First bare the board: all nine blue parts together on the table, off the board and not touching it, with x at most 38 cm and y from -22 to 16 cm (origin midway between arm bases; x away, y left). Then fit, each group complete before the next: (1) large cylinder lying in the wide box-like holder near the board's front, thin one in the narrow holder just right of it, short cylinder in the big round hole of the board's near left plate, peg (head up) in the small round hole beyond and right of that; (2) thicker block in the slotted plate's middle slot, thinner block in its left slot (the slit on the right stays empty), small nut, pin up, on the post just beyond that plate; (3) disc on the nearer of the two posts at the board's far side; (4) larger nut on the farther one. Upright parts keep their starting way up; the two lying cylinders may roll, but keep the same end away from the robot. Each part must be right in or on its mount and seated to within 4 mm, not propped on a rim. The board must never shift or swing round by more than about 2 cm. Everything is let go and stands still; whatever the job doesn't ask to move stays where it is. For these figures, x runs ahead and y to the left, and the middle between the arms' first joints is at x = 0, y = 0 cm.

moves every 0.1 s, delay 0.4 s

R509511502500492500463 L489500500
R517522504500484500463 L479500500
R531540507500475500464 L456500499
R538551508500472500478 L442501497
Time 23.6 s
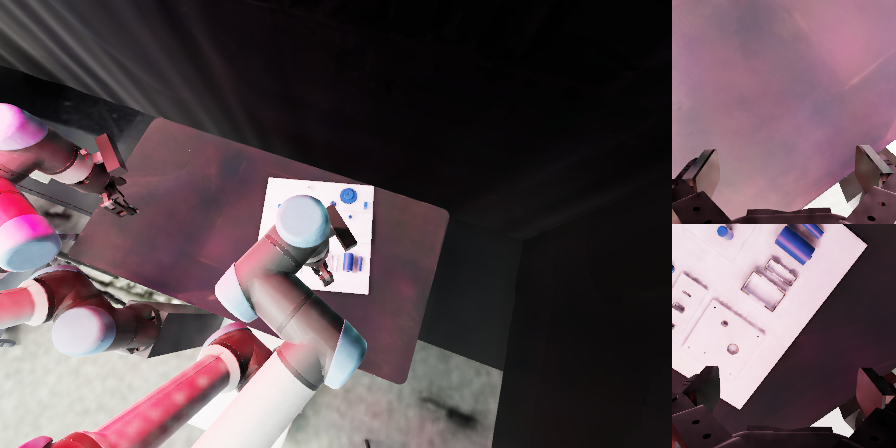C572 R486673276498600499552500415085 L368673314500600500552500415085

R542562508500468500492 L425502496
R540564508500467500500 L421502496
R532564506500467500500 L422503497
R526562504500468500500 L428503496
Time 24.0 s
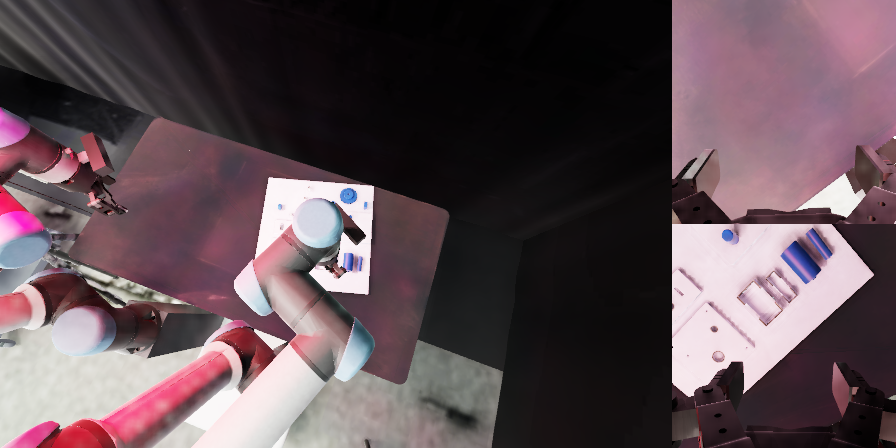C572 R495685278499600499573500431048 L355672314500600501552501415085

R514549501500472500500 L446502497
R507537500500476500500 L461501498
R501519499500487500500 L482501500
R500510498500495501500 L493501500
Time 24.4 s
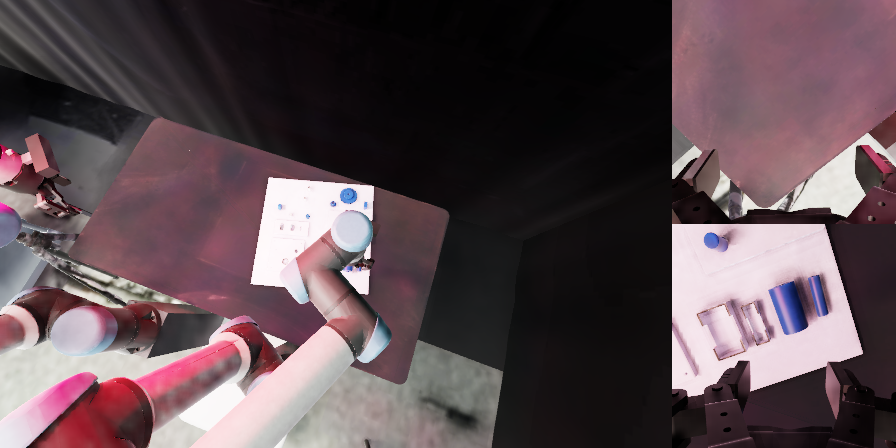C572 R508707282500600500594500467048 L327672313500600501552501415085

R499503498
R498503498
R498502498
R498502498
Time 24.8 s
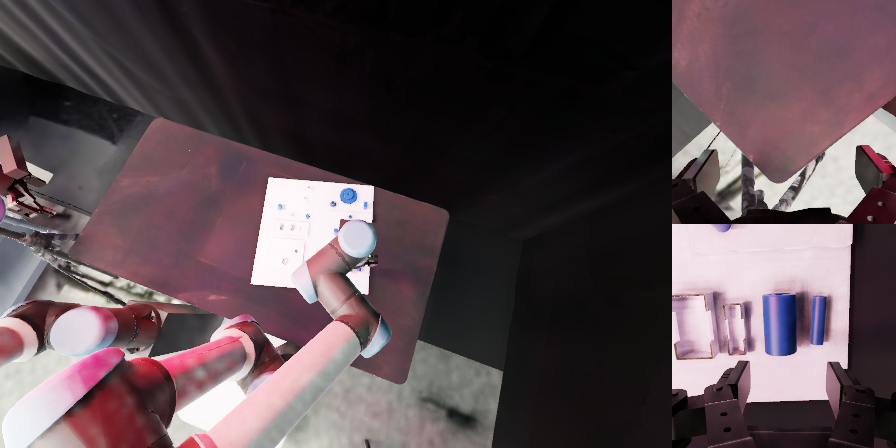C572 R511716282501600501599499487048 L318672312500600501552501415085

R499502499
hold
hold
R499501499
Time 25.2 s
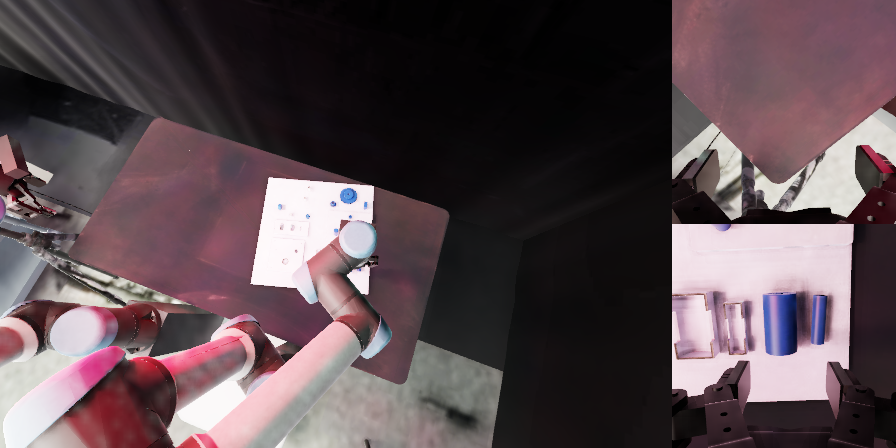C572 R510716282500600501599500487048 L318672312500600501552501415085

R499501499
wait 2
R498516504499499500500
R496532510499498500500
R495539513500497500500
R496534512500496500500
R497520507
R498509503
hold
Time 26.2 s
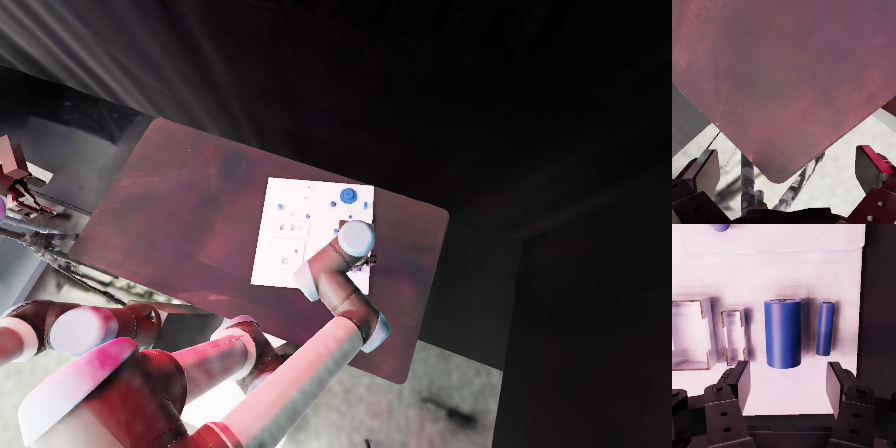C572 R509725285500600500599500489048 L318672312500600500552500415085

hold
hold
R500512499
R501525499
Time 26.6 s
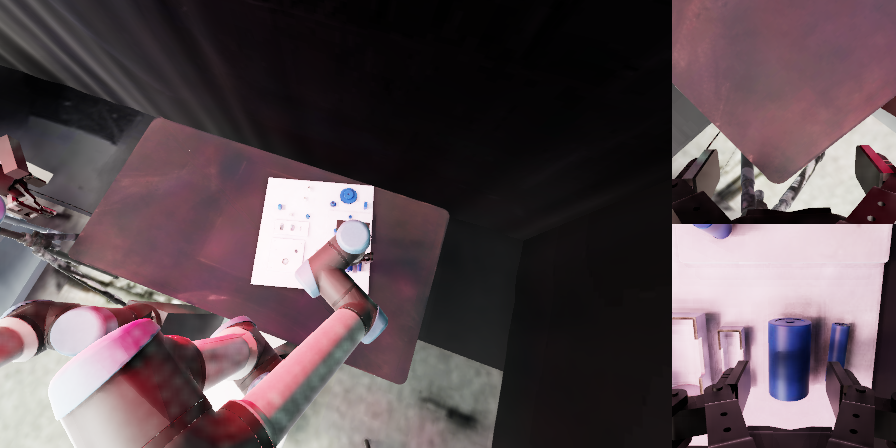C572 R509730286500600500600500491048 L318672312500600500552500415085

R501524499
R501514500
R500504500
R500502500
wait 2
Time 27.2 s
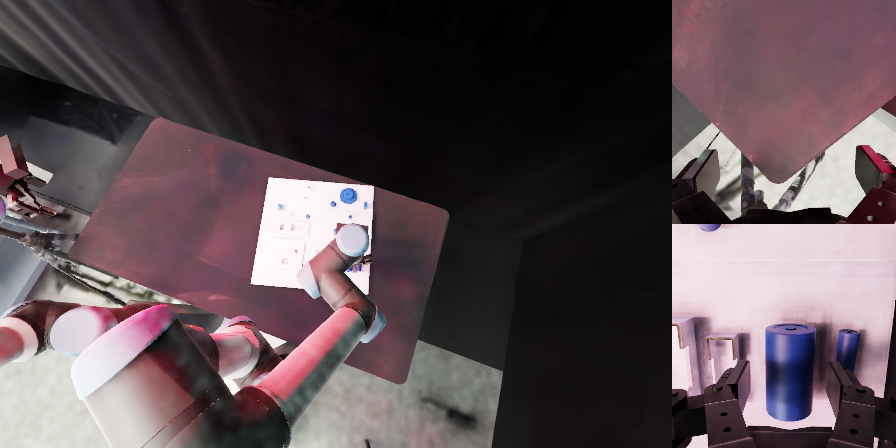C572 R509737286500600500600500492048 L318672312500600500552500415085

R501500500500500500460
R501500500500500500460
R501499500500500500460
R500499500500500500466
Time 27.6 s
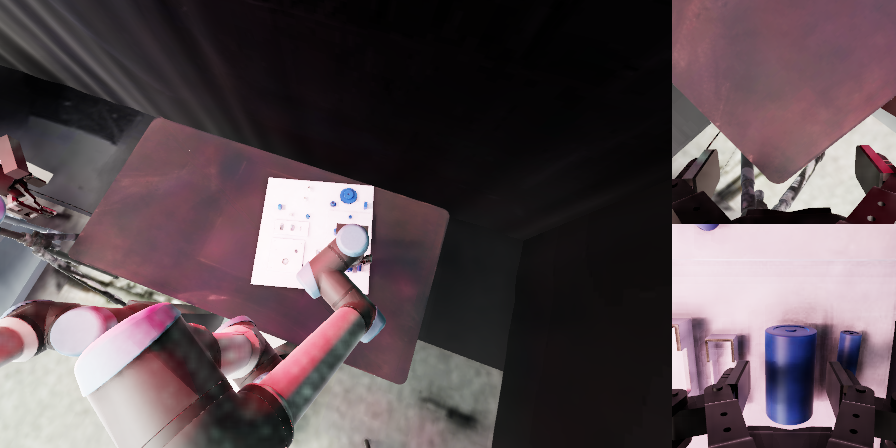C572 R509737286500600500600500492048 L318672312500600500552500415085

R498485499500500500470
R496470498500500500470
R470469490501500500470
R446478483
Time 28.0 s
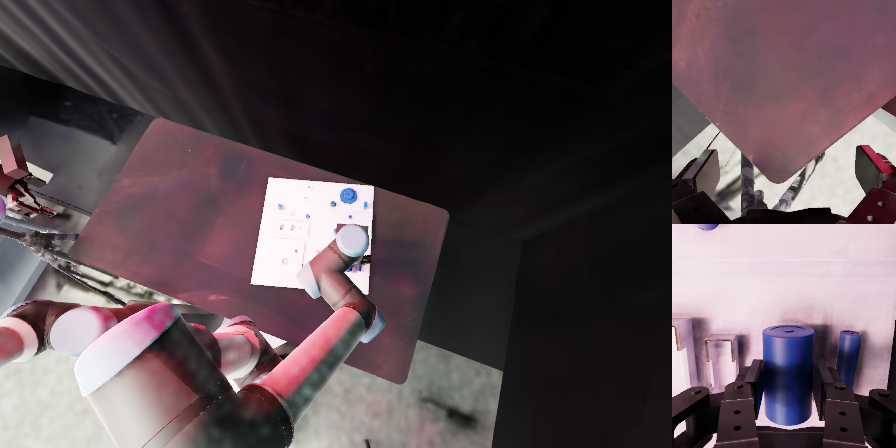C572 R509737286500600500600500492030 L318673312500600500552500415085

R426490477
R425495477
R424499475
R424499475
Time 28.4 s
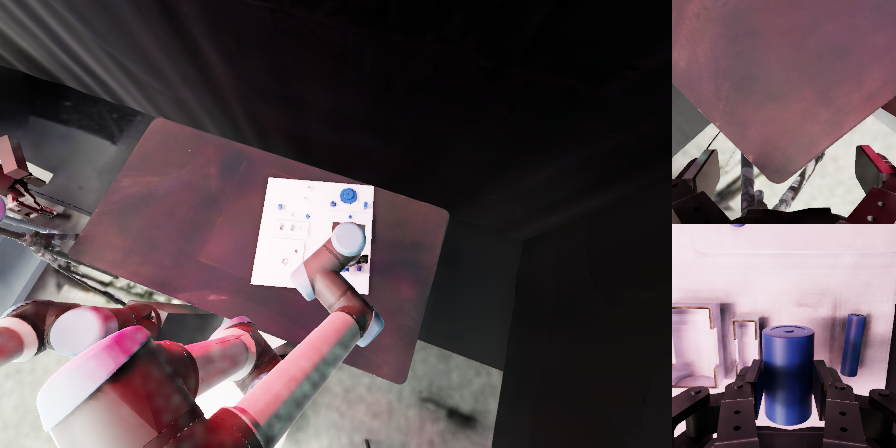C572 R499729282499600500600501492030 L318673312500600500552500415085

R424499475
R423500475
R423500475
R423500474
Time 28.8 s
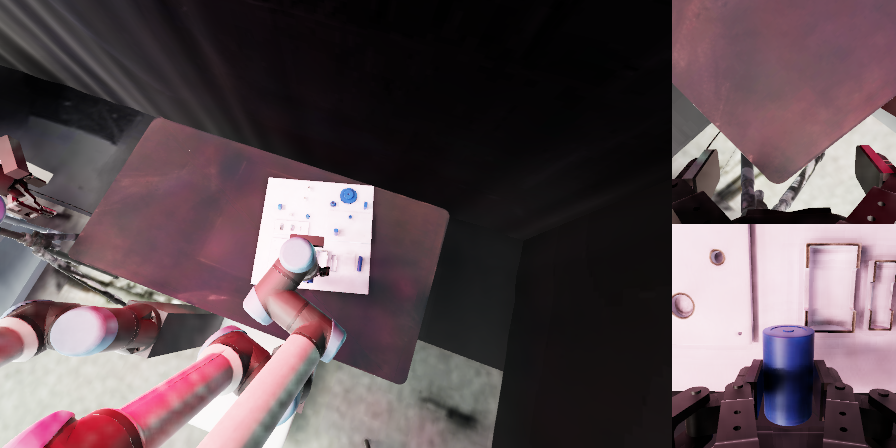C572 R471728273500600500600501492030 L318673312500600500552500415085

R426503475
R429507476
R452519483
R473529490
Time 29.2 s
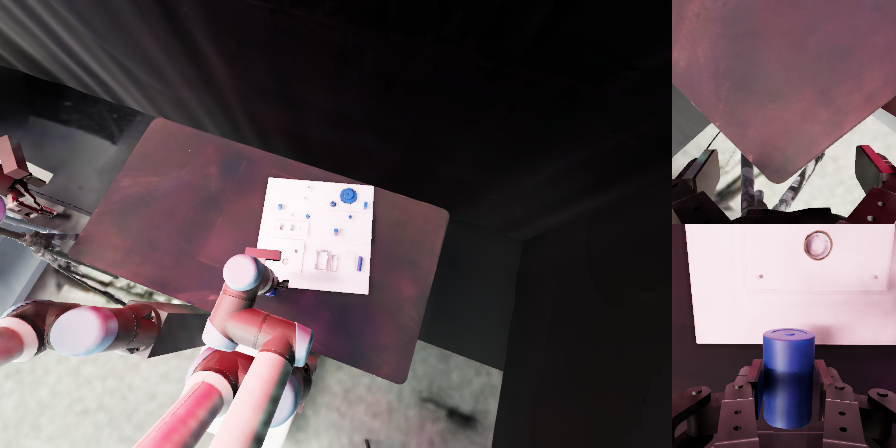C572 R443728264500600500600500492030 L318673312500600500552500415085

R493527497
R497518499
R500508500
R500506500
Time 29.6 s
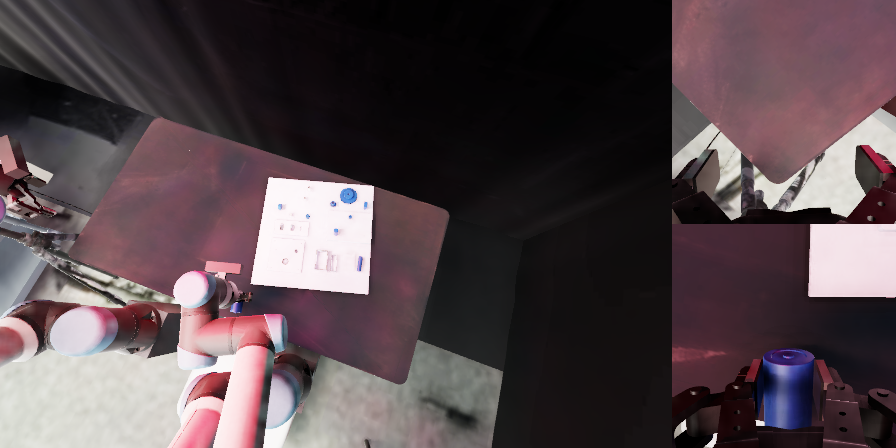C572 R424734257500600500600500492030 L318673312500600500552500415085

R500502500
hold
hold
hold
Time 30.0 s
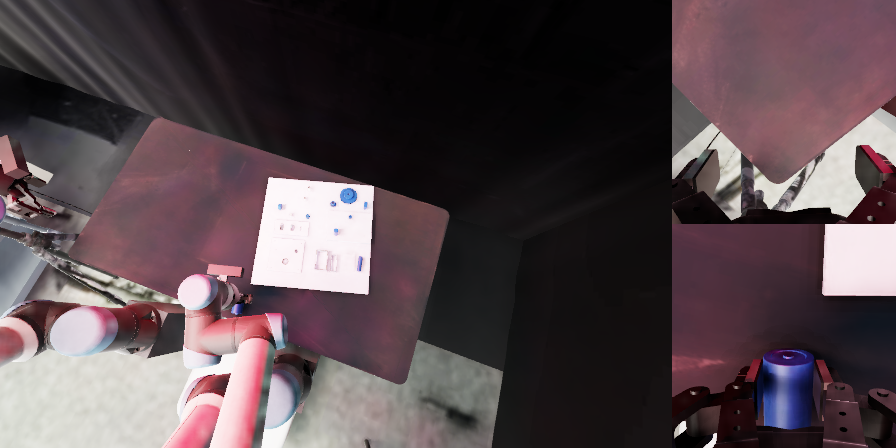C572 R423738257500600500600500492030 L318673312500600500552500415085

hold
R500500501500500500514
R500500501500500500513
R500489501500500500513
R500477501500500500509
